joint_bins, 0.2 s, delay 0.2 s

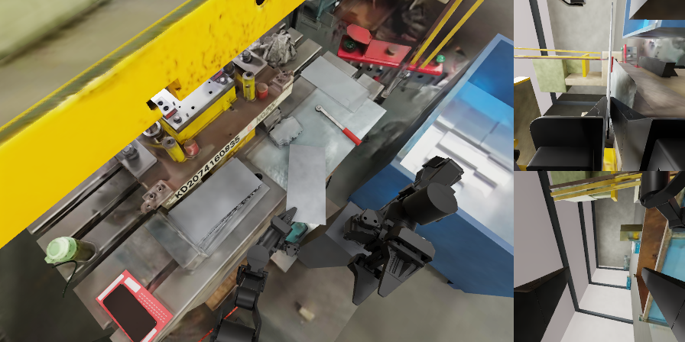R joints 78 6 28 -6 -16 97, -9 -113 353, -9 96 25, -7 24 -97, 86. L joints -64 144 62 84 23 89, 187 -216 48, 6 -100 3, 0 -3 -100, 1. Camera 150 -13 821, 25 -27 -93, -74 -67 0

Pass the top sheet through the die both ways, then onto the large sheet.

128 128 128 128 128 128 255 128 131 129 124 129 130 0
